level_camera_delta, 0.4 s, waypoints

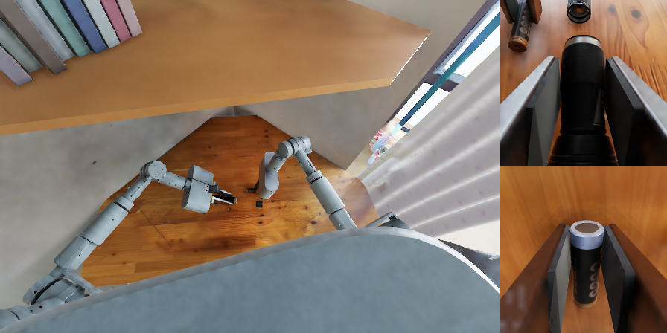R 58 839 382, -21 98 0, -3 0 -100, 19. L -64 791 318, 75 66 -2, -2 -1 -100, 26. Base. Head -15 60. Camera 856, 2 86 51, 100 -3 0

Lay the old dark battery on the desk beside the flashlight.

R500496498500500500481 L503497502500500500474 B500500500 E500499
